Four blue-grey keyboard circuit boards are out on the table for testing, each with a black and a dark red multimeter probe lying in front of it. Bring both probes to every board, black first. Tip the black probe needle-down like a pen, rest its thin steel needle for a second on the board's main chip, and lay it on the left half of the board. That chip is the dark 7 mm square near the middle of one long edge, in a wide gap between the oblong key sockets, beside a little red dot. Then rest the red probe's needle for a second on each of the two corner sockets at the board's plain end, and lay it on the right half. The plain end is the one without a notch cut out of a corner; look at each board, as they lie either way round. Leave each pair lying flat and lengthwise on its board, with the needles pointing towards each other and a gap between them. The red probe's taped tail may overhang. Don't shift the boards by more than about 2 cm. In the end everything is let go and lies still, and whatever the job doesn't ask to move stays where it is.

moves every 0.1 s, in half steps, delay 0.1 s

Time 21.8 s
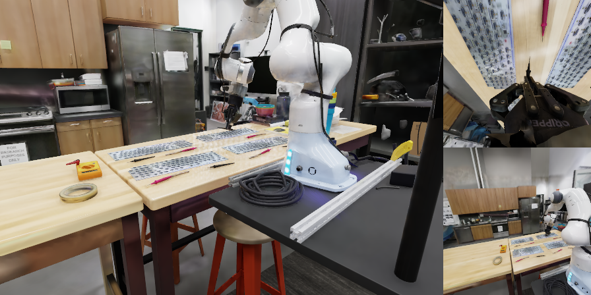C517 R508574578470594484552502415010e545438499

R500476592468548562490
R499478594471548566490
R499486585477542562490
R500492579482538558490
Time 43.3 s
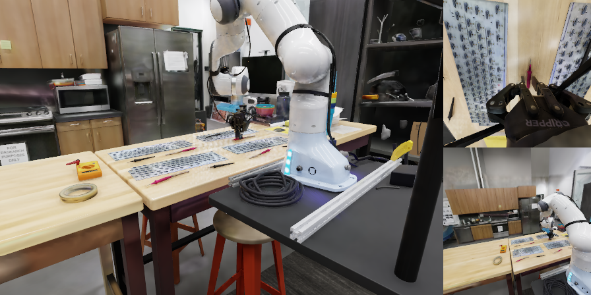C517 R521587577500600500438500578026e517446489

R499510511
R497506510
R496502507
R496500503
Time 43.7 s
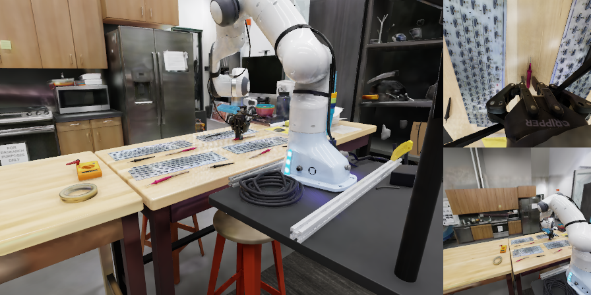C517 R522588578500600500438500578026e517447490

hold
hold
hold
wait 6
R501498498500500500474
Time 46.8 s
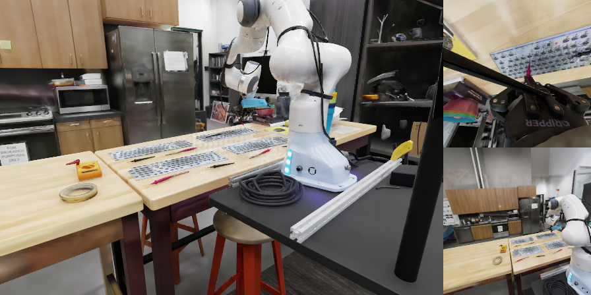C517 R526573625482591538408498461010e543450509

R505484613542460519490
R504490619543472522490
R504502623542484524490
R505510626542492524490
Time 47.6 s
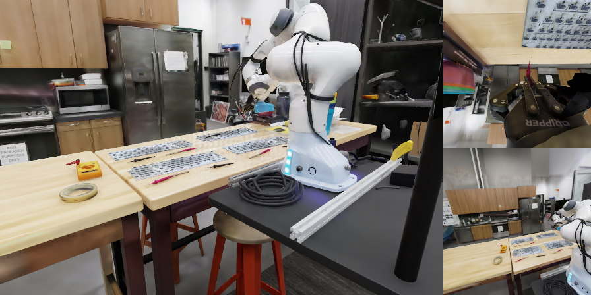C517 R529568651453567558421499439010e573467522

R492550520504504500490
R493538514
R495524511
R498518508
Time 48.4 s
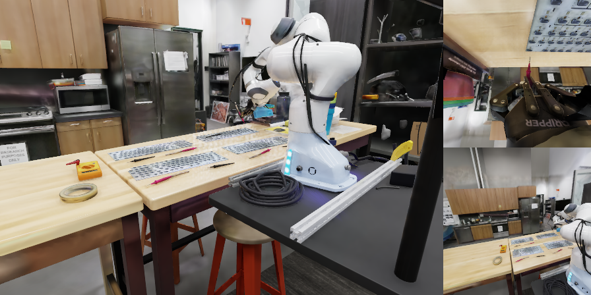C517 R529574654453564560420499440010e574474524

R496514503
R496506503
hold
hold
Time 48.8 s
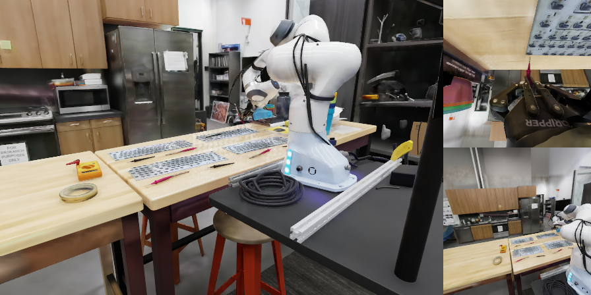C517 R528576654454565561420500440010e574476525

R502496501
hold
hold
hold
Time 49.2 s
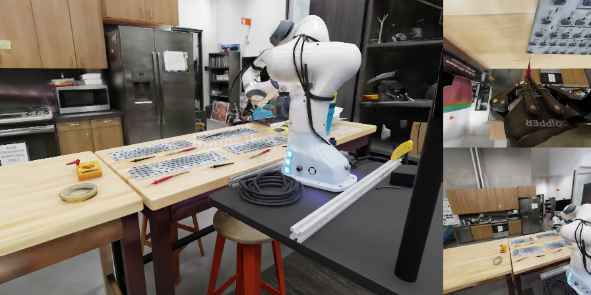C517 R528576655454564561420500440010e573476525

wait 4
R502502496
R500504496
R500506496
R499510497
R499512497
R499512497
R499512497
R498510499
R500508500
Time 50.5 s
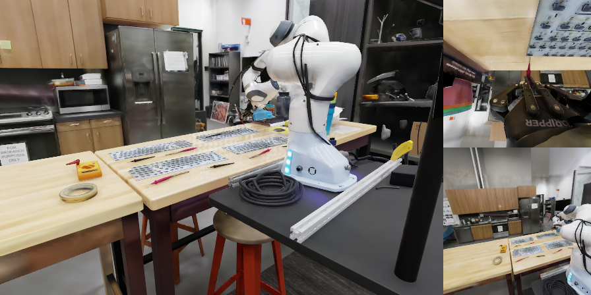C517 R528577654454565561420500440010e573477525

R500508500
R499506502
R499504502
hold
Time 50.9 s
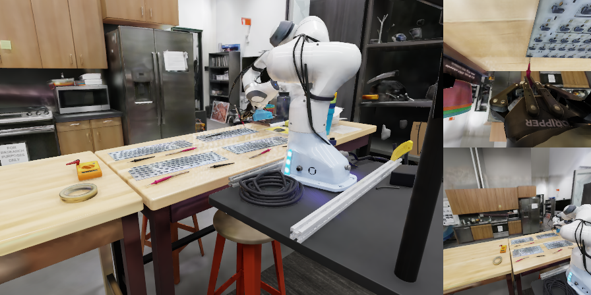C517 R528578654454565561420500440010e573477525

hold
hold
hold
hold
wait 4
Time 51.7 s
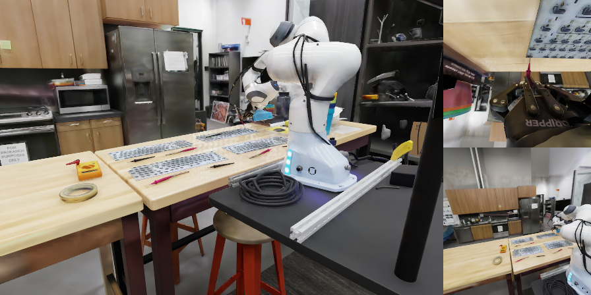C517 R528578654454565561420500440010e573478525

hold
hold
hold
hold
hold
R501502498
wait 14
R501502498
hold
R501504498
hold
hold
hold
R501500498
R501496498
R501482498
R501470498
R511466483
R523462469
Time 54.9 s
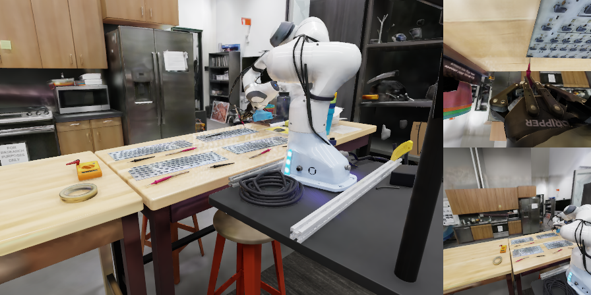C517 R529578655454564561420500440010e575478525

R544464432
R562468401
R567470386
R567472382
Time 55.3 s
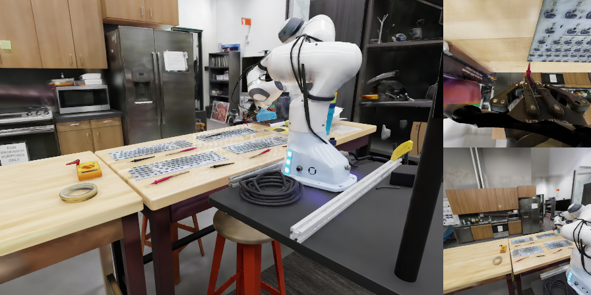C517 R535577648456564562419500442010e583475523

R546480407
R521488432
R499498459
R485506477
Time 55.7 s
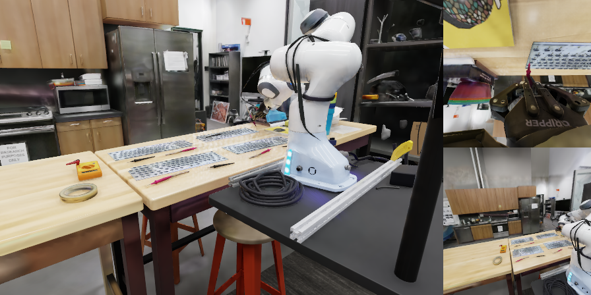C517 R545575636455564562419500441010e599472517

R481506488
R485502494
R492498498
R496494500
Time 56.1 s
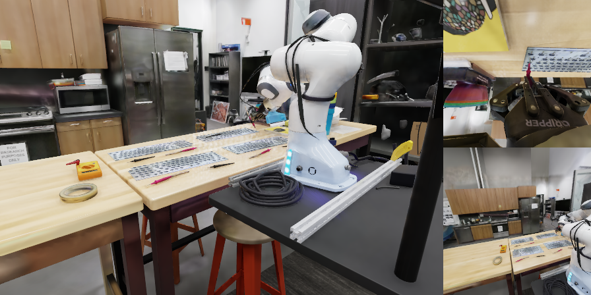C517 R543577634454565561420500440010e600473516

R496492503
R496492503
R497492501
R499492502
R501494503
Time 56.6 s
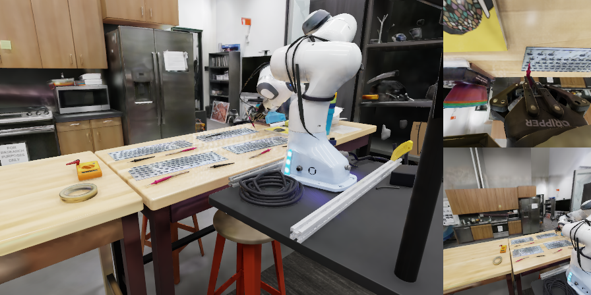C517 R543577634454565561420499440010e600473516

R502496501
R502496501
R502496501
R502496501
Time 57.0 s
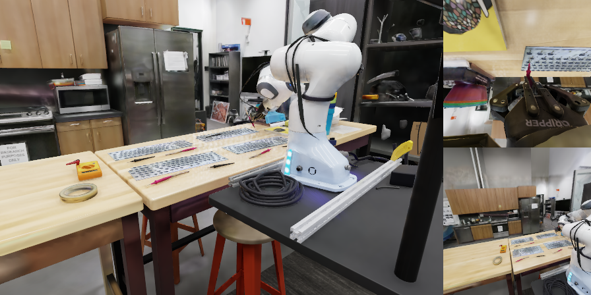C517 R542577634454564561420499440010e600473516

hold
hold
hold
hold
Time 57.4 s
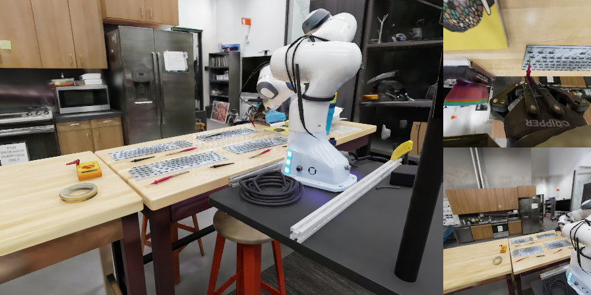C517 R543576634454564561420500440010e600472516

hold
R500504500
R500506500
R501510498
R501510498
R498512499
R498514499
R498514499
R498516499
R498516499
R498516499
R498514499
R497512501
R499512502
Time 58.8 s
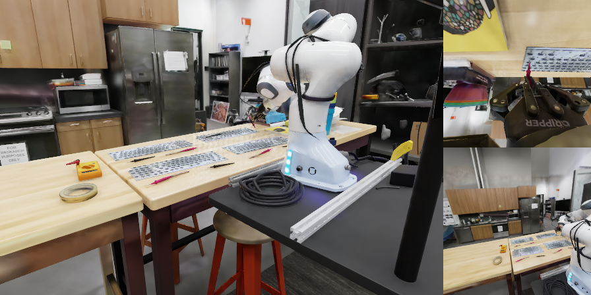C517 R543577634454565561420500440010e600473516

R499512502
R499510502
R498506504
R499502506
R499500506
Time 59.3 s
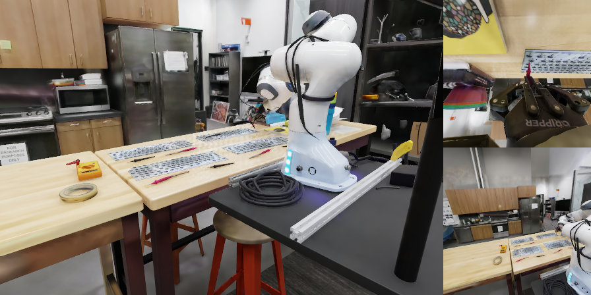C517 R543578633454565561420500440010e600473516

R499500506
R500500504
R500500504
hold
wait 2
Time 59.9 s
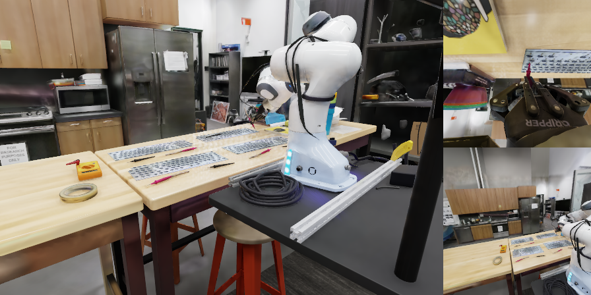C517 R543578634454565561420499440010e600474517

hold
hold
hold
hold
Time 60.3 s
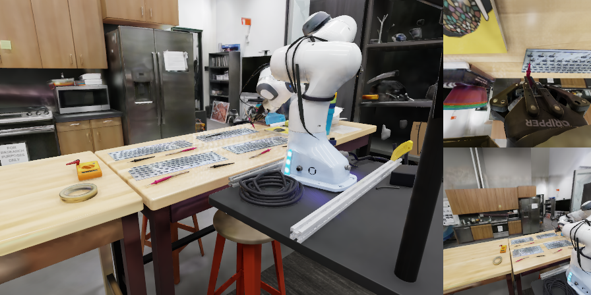C517 R543578634454565561420500440010e600474517

R501500498
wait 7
R501502498
R501494498
R501488498
R499468497
R499448497
R494442495495500497490
R487442486490500493490
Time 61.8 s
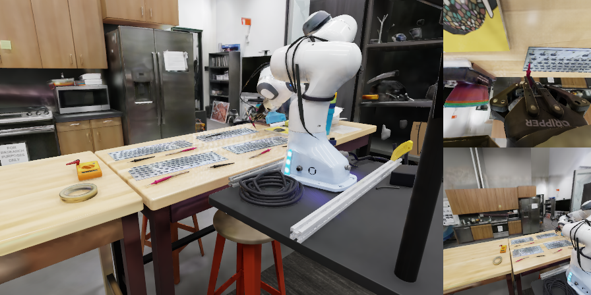C517 R544576635455564562420500441010e599473516

R480460478482502486490
R474472471475504483490
R473480470472510481490
R477482470472518481490
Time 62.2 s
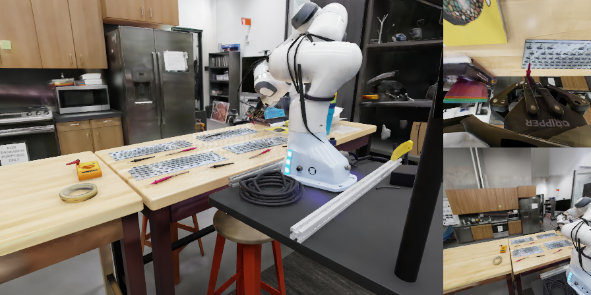C517 R541574635458570558419500442010e588463517

R481480470472526484490
R486484470473530486490
R490486472474536489490
R492488471475538492490
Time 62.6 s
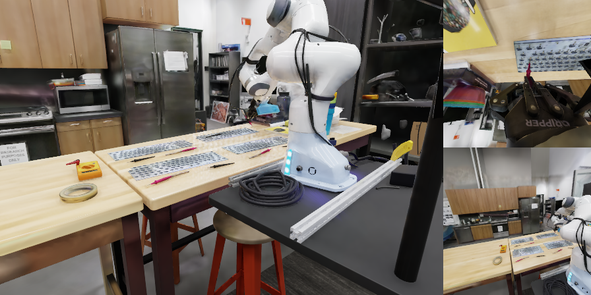C517 R538575633472580552413501451010e566455517

R491488473475542492490
R491488473476544494490
R490488475475548496490
R488488476474548498490
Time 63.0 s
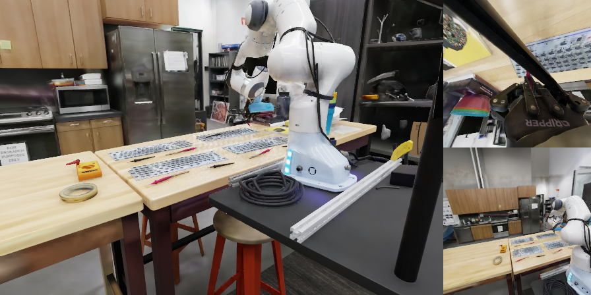C517 R536576630486587547405501468010e547454513

R489492478474552498490
R488496480471554499490
R486504484469560500490
R480506490468566501490
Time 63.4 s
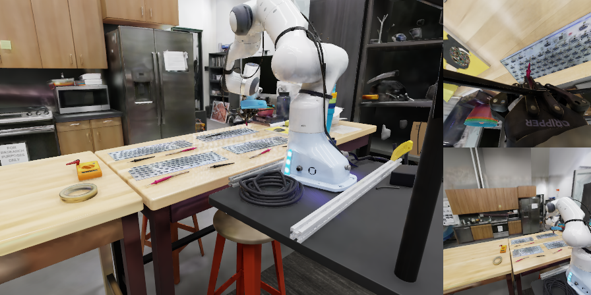C517 R534577626497593536400500492010e533455509

R472506493467578503490
R467508494465588507490
R459504492473604509490
R454500490483616507490
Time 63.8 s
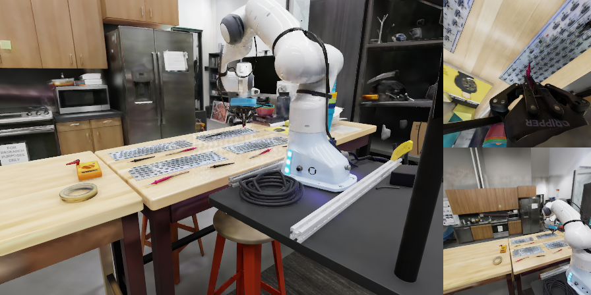C517 R531580621504598517404499529010e524460507

R455496491491606504490
R455492491495592502490
R463492497497562501490
R474490502499538502490
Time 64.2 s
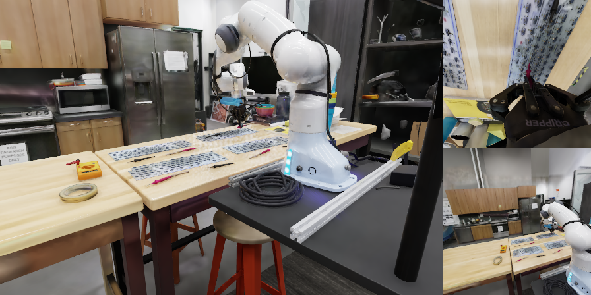C517 R526581619509599508430501571010e519465506

R483500507501522503490
R486510506500514504490
R485520508500510504490
R482524509500508504490
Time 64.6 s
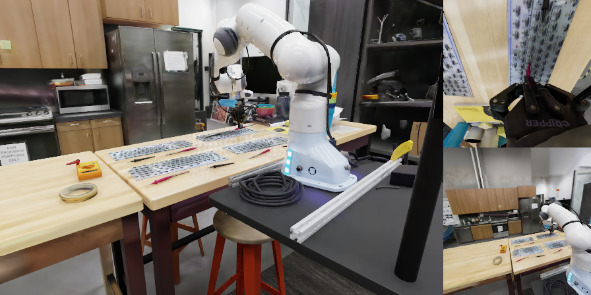C517 R526583618512599507437502578010e517468506

R478518511501506507490
R477510515501506507490
R476500517503506508490
R476496517503506508490
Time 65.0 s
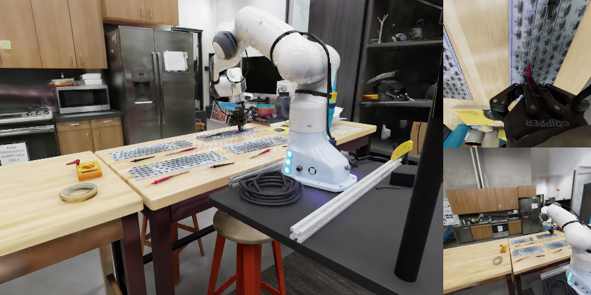C517 R527587617513599506438503578010e517470506

R476496517503506508490
R476496517503506508490
R476496517503506508490
R478496513503504508490
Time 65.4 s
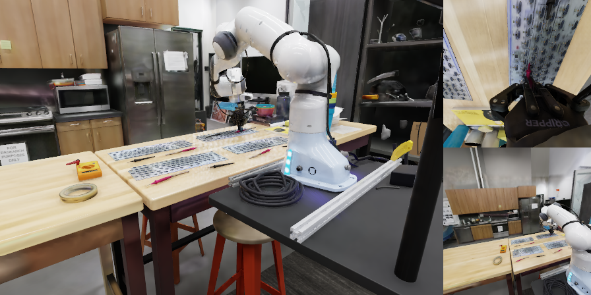C517 R526587618512599507438503579010e517470507

R485496508502502505490
R490496502
R496496498
R502496496
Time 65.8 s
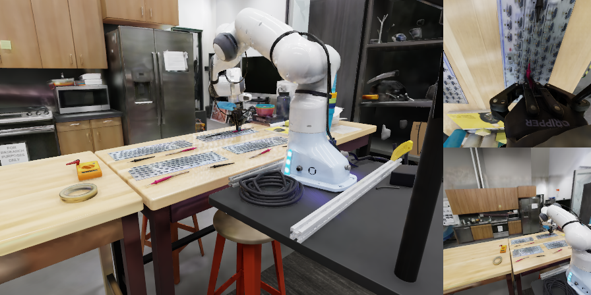C517 R523587620510599508439500580010e517471507

R503498495
R503498495
R503498495
R503498495
R503498495
R503498495
R503498495
R501498494
R500498496497500501516
R499498497497500501516
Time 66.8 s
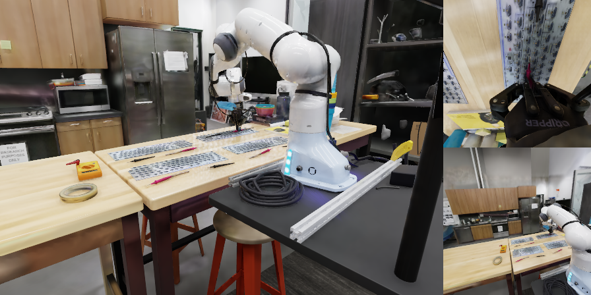C517 R523587620510599508440500580010e517471507

R499498497497500501516
R500496500500500500508
R500496500
R499496502
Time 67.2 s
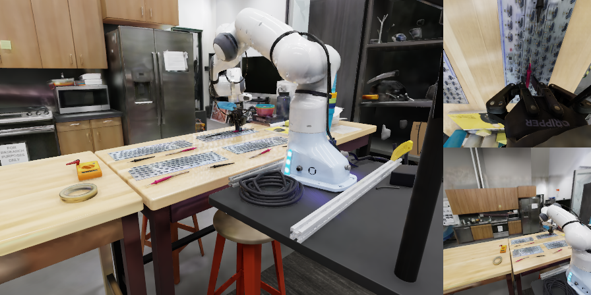C517 R524587619510599507440500580026e517471507

R499496502
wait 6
R501494498
R501490498
R501468498
R502448496
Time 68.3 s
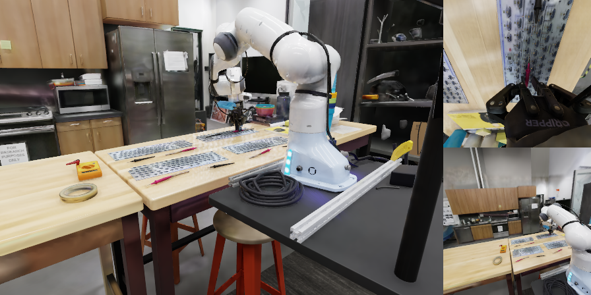C517 R523586620509599508440500580026e517470507

R517440480498482499500
R531438462498466499500
R555456427496434500500
R575474401496408500500
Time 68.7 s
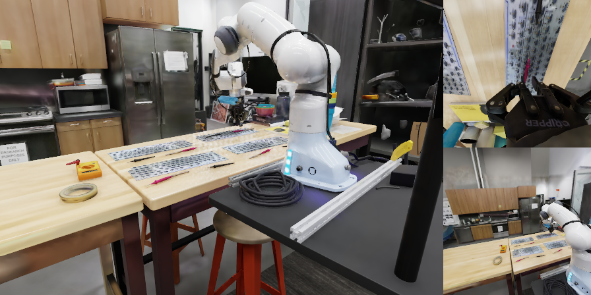C517 R525579619508599508432499574026e519464506

R589488379496390500500
R592494368495380502500
R595492362495374504500
R597488363495372504500
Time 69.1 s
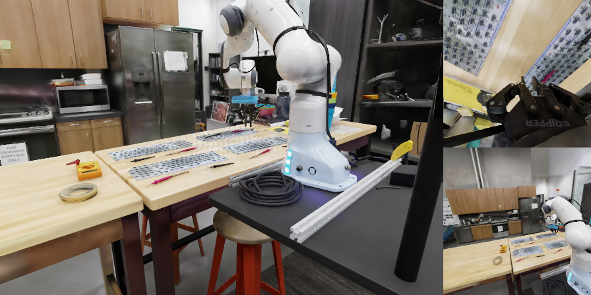C517 R538578606504600507405502530026e526451502

R601484365496370503500
R602482366496368503500
R601482368497366501500
R601484368500366500500
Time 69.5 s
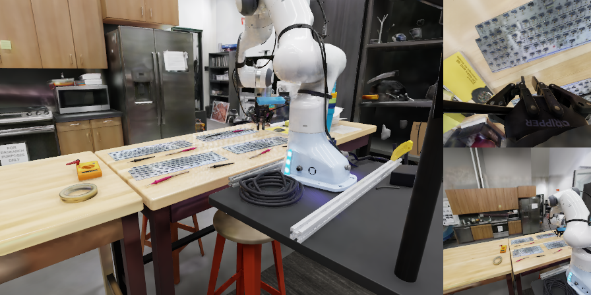C517 R552578587499600503406500466026e540438498

R602486370501368498500
R604488371501368498500
R603490373502368496500
R605490374504368497500
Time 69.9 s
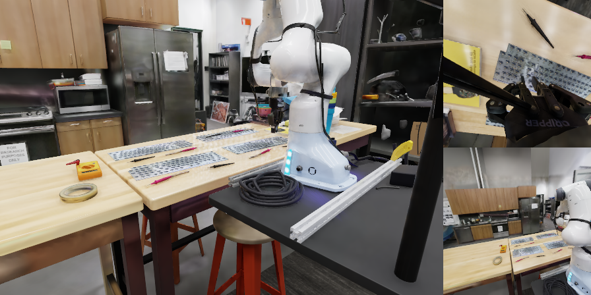C517 R567578569497600499448498415026e553430491

R597494386505378496500
R589496393506390496500
R562506424505420498500
R542516449505446498500
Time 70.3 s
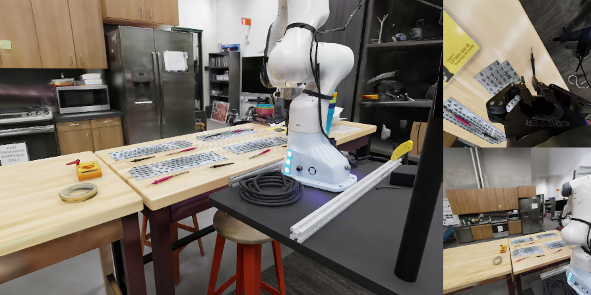C517 R581578552499600498506498400026e561425485

R523524476505470498500
R515532492504484497500
R512530499504494497500
R514528503
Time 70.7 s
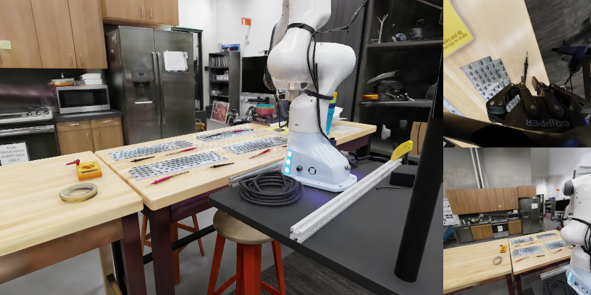C517 R583580547499600499524499403026e564424484

R516522504
R518518505
R518514505
R519512507
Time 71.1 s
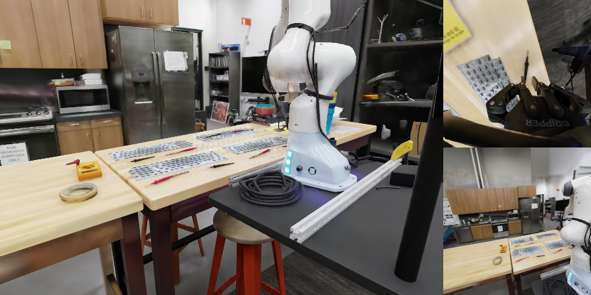C517 R583581547499600499525499403026e563425485

R519510507
R515510506
R512508504
R504506505
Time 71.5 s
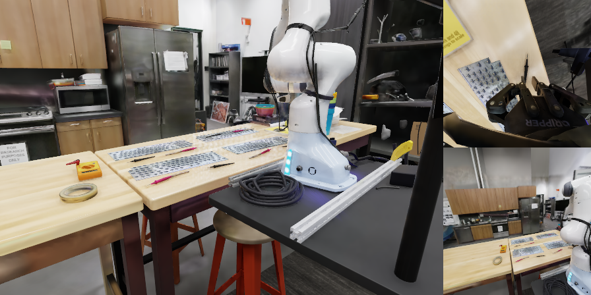C517 R585582547500600500524500403026e563425486

R502502505
R499498506
R499498506
hold
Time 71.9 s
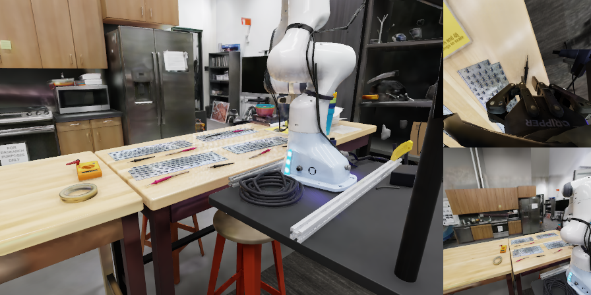C517 R586583548500600500524500403026e563426487

hold
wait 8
R499506497
R501512498
R503520499
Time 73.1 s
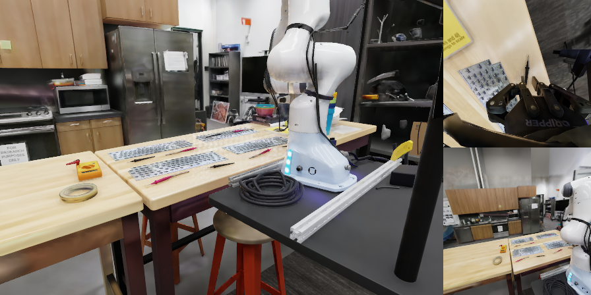C517 R585583548500600500524500403026e563426488

R506526501
R509526505
R511524505
R510520507
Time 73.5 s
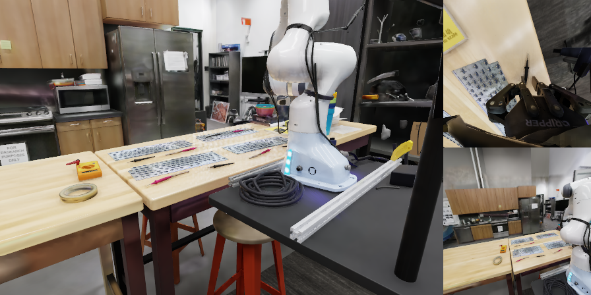C517 R585586547499600499524499403026e563427490

R508516506
R508510506
R508506506
R508502506
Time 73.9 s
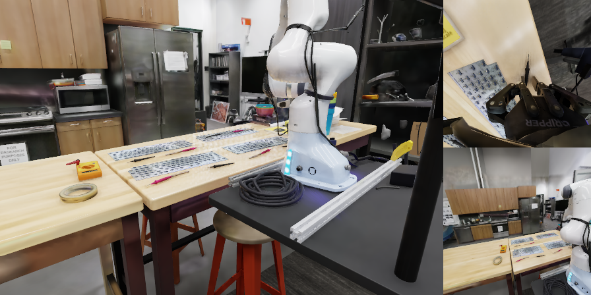C517 R585588547499600498524499403026e563429492

R508500506
R506500505
R505500503
hold
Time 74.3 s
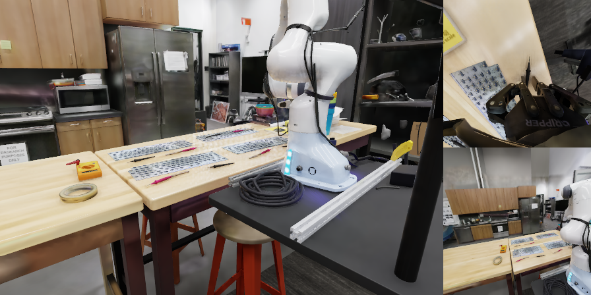C517 R586588548500600500524500403026e564429492

hold
hold
hold
R498500499500502500473
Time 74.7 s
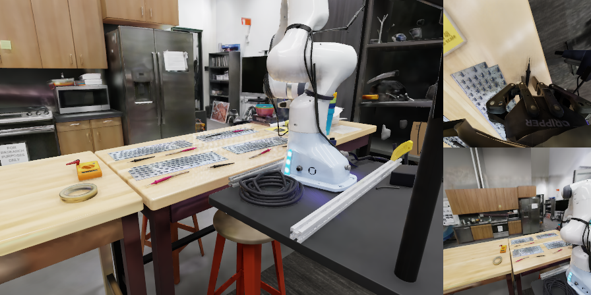C517 R586588548500600500524500403026e564429492

R501500498500502500473
R501500498500502500476
R501500498500500500486
R501494498500500500489
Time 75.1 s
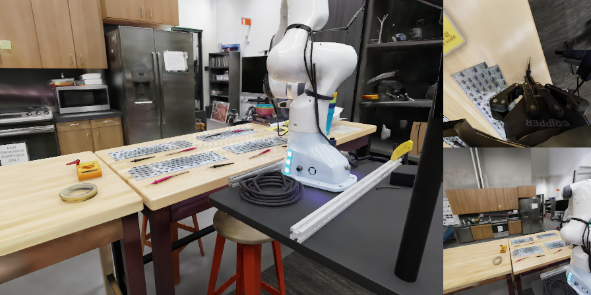C517 R586588548500600500523500403010e564429492

R501488498500500500489
R498470499500500500489
R498452499
R479440502497500510490
R454434501494500517490
R411436506489498535490
